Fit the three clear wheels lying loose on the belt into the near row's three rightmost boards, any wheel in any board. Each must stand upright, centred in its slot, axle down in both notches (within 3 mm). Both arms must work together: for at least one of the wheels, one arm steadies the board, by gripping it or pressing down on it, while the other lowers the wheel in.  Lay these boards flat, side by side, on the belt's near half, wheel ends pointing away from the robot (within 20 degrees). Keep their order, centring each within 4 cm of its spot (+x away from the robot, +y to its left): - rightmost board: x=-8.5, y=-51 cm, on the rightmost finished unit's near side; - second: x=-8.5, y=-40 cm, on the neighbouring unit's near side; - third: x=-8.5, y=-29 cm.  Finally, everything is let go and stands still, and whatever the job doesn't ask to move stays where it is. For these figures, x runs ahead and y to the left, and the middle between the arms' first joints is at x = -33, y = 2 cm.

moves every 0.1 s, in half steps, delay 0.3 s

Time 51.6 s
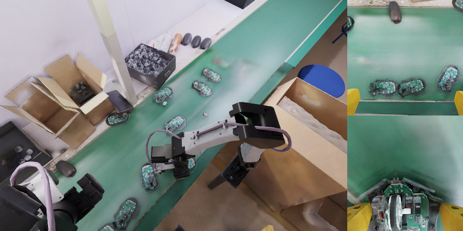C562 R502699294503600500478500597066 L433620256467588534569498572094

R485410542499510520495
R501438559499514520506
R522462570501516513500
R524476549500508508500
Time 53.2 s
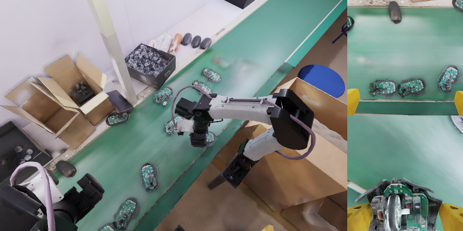C562 R524687325504600498510501600066 L433620256467588534569498572094

R534490551503504506500
R538490558503506506500
R546490569503510503500
R531490553503504503500
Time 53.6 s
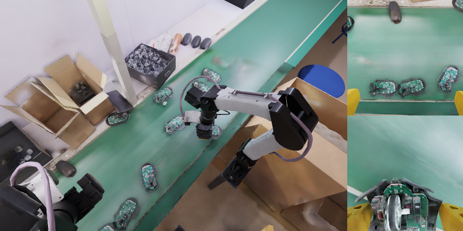C562 R531687334503600498519502598066 L433620256467588534569498572094

R528488562504504504500
R529484574505508506500
R537484589508512506500
R523484571508506506500
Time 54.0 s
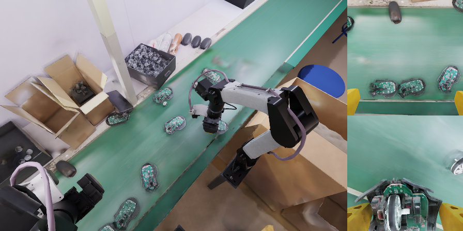C562 R540688341504600495527504596066 L433620256467588534569498572094

R525482573508504506500
R532482580508508506500
R541484590507512504500
R529484572508508503500
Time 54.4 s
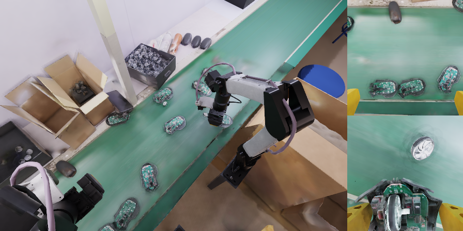C562 R546688351503600495535504594066 L433620256467588534569498572094

R529484572508506503500
R534484577508508503500
R547484591508514503500
R536484570508510503500
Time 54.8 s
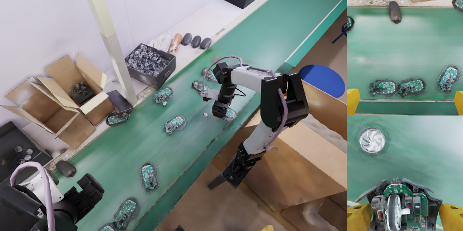C562 R553688360502600494542504590066 L433620256467588534569498572094

R536484570507510502500
R539484576507510502500
R550484588507514502500
R540484569507510502500
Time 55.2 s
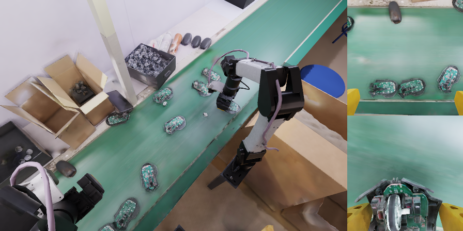C562 R559689370502600495550503586066 L433620256467588534569498572094

R540484569507510502500
R544484574506512500500
R553486585507516502500
R542486568507512502500
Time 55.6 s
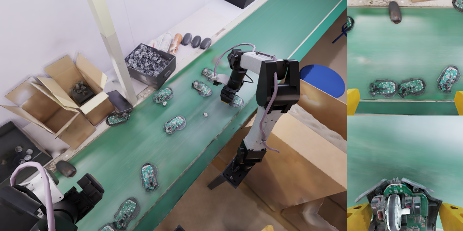C562 R566689380501600495557503582066 L433620256467588534569498572094

R532500558506508500500
R524510552506506500500
R523516550506506500500
R520506539506504500500
